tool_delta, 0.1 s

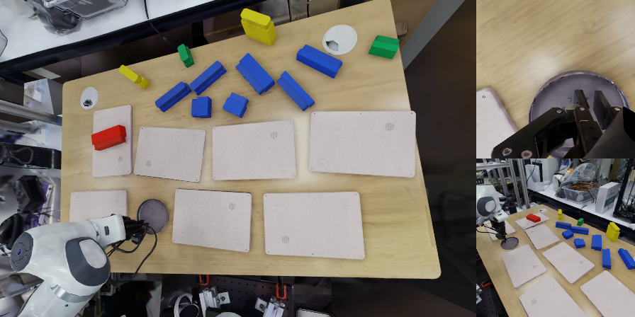R -520 663 -133, -1 100 -2, -88 0 47, 14. Camera 700, -28 95 11, 96 28 0

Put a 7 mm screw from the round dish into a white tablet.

R499502511499500500501
